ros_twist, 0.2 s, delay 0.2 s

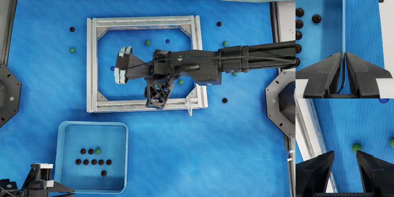R 38 -20 61, 3 19 -98, 99 -13 1, 28. L -258 193 62, 0 -73 -68, -100 0 0, 3. Camera -159 11 791, 21 -3 -98, 2 -100 3

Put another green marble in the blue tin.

right_twist: {linear: {x: 0.018, y: -0.017, z: -0.022}, angular: {x: 0.00, y: 0.00, z: 0.00}}
right_gripper: {position: 0.028}
left_twist: {linear: {x: 0.000, y: 0.000, z: 0.000}, angular: {x: 0.00, y: 0.00, z: 0.00}}
left_gripper: {position: 0.000}
